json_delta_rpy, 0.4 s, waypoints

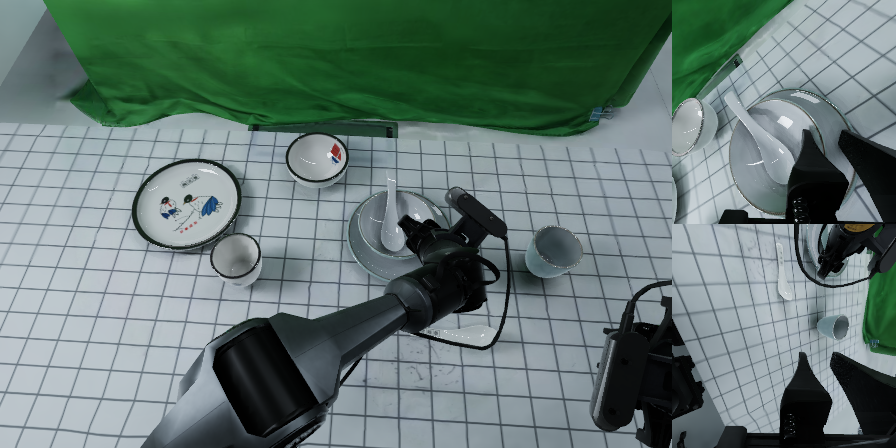R 231 -243 167, 48 11 -87, 87 -13 47, 34. L 421 -68 39, 61 -4 -79, -50 -79 -35, 38. Camera 85 63 676, 49 4 -87, 8 -100 0

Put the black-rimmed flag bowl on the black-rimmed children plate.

{"right": {"position": {"x": 0.5, "y": 0.8, "z": -0.1}, "rotation": {"roll": -0.3, "pitch": -0.4, "yaw": 0.4}, "grip": 0.35}, "left": {"position": {"x": -1.1, "y": 16.8, "z": 58.6}, "rotation": {"roll": 0.3, "pitch": 0.1, "yaw": 0.4}}}
